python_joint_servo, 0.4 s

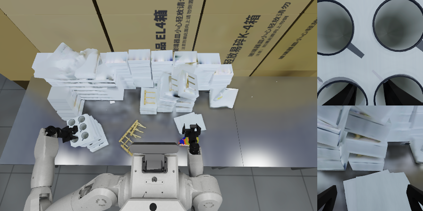R joints 32 -5 -3 126 -5 -26 -1, 442 -249 238, 93 0 -37, 0 -100 1, 89. L joints -42 58 39 -100 0 7 84, 343 594 282, 13 -37 -92, -94 -33 0, 36. Camera 31 -24 1501, 41 1 -91, 1 -100 -1
right.servo_j([0.551, -0.081, -0.044, 2.194, -0.081, -0.456, -0.011])
right.gripper.move(0.089)
left.servo_j([-0.740, 1.016, 0.689, -1.744, -0.006, 0.118, 1.460])
left.gripper.move(0.036)

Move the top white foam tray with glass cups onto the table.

left.servo_j([-0.751, 1.013, 0.768, -1.777, 0.004, 0.151, 1.526])
left.gripper.move(0.000)
